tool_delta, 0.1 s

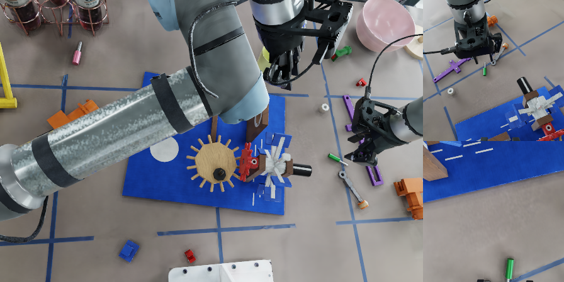R 526 722 273, -3 100 3, 32 -2 95, 48. L 257 504 326, 49 87 -10, -44 14 -89, 30. Camera 850, 19 92 34, 98 -20 0

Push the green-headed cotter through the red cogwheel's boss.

R471518532504465513501 L503488512501508480500
